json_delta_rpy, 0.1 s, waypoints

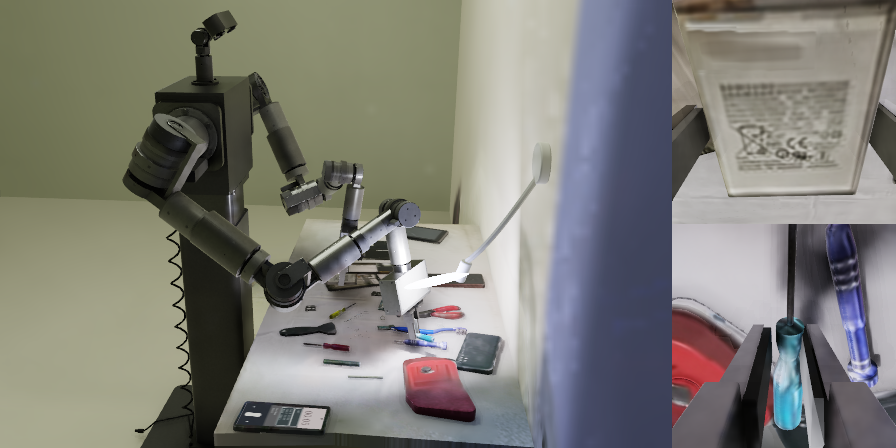R 548 -284 55, 21 -12 -97, 46 89 -1, 11. L 348 22 55, -14 -1 -99, 6 -100 0, 63. Camera 511 -1777 869, -9 93 -34, 100 10 0

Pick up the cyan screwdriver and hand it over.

{"right": {"position": {"x": -5.1, "y": 24.0, "z": 15.3}, "rotation": {"roll": 0.8, "pitch": 0.0, "yaw": -21.0}, "grip": 0.00}, "left": {"position": {"x": 51.6, "y": 71.9, "z": -9.3}, "rotation": {"roll": 0.0, "pitch": 0.1, "yaw": 16.1}, "grip": 0.61}}
